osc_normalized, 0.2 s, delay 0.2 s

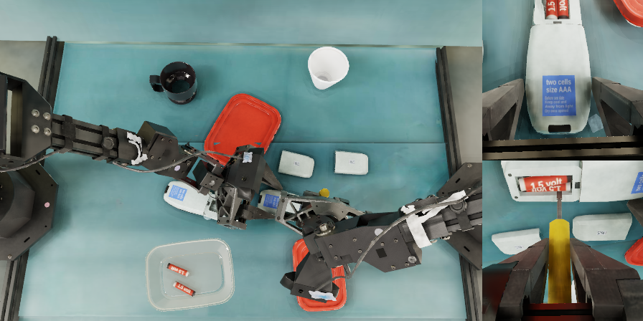R 9 -130 79, 44 -9 -89, 22 98 1, 15. L 19 -53 22, -18 -77 -61, -98 22 1, 53. Camera -144 7 835, 29 1 -96, 2 -100 0

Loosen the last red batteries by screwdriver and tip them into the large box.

[0.029, -0.005, -0.003, 0.033, 0.128, 0.001, 1.00, 0.000, 0.000, 0.000, 0.000, 0.000, 0.000, 0.62]
